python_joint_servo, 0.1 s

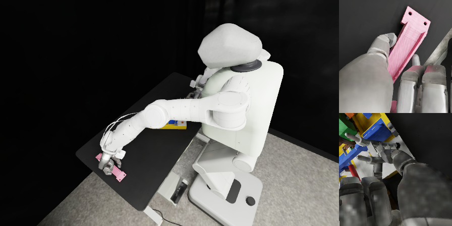R joints 102 -58 -52 110 133 -16 -11, 351 -148 103, 80 35 -48, 50 -83 24, 6, tips -39 -88 191, -40 -102 193, -24 -79 96, -4 -83 91, 16 -88 80. L joints 90 -18 -113 33 26 20 -23, 442 526 41, -46 3 -89, 31 94 -12, 45, tips -48 68 199, -47 124 199, -25 76 100, -5 79 94, 14 83 85. Camera -22 656 935, 36 -57 -74, -84 -54 0
right.servo_j([1.788, -1.007, -0.904, 1.914, 2.316, -0.275, -0.198])
right.gripper.move(0.006)
right.move_thumb(-0.039, -0.088, 0.191)
right.move_index(-0.040, -0.102, 0.193)
right.move_middle(-0.024, -0.079, 0.096)
right.move_ring(-0.004, -0.083, 0.091)
right.move_little(0.016, -0.088, 0.080)
left.servo_j([1.564, -0.307, -1.975, 0.574, 0.458, 0.341, -0.409])
left.gripper.move(0.045)
left.move_thumb(-0.048, 0.068, 0.199)
left.move_index(-0.047, 0.124, 0.199)
left.move_middle(-0.025, 0.076, 0.100)
left.move_ring(-0.005, 0.079, 0.094)
left.move_little(0.014, 0.083, 0.085)

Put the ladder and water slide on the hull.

right.gripper.move(0.000)
right.move_thumb(-0.039, -0.088, 0.192)
right.move_index(-0.040, -0.101, 0.193)
left.servo_j([1.555, -0.308, -1.974, 0.570, 0.460, 0.336, -0.408])
